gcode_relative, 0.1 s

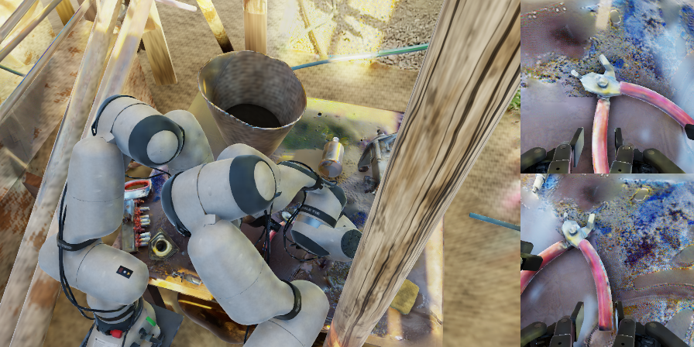R 418 -185 38, 40 35 -85, 43 -89 -16, 39. L 441 -55 34, 35 -34 -87, -34 -91 22, 38. Camera -279 -280 1224, 60 23 -77, 35 -94 0

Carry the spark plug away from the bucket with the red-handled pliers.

T1 G91 G1 X0.2 Y-0.1 Z-2.7
T2 G91 G1 X0.0 Y0.2 Z-2.6 A0.0 B0.0 C0.0 S38.4
